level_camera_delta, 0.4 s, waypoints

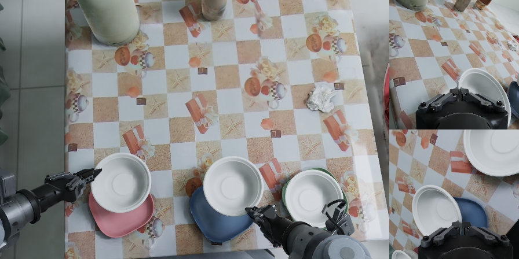R 120 973 55, -40 85 34, 43 50 -75, 6. L -223 975 147, 60 64 48, 80 -49 -35, 7. Camera 1062, 0 97 24, 100 0 0

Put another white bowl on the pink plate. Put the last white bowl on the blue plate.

R482517466500494501494 L492517463498500500493
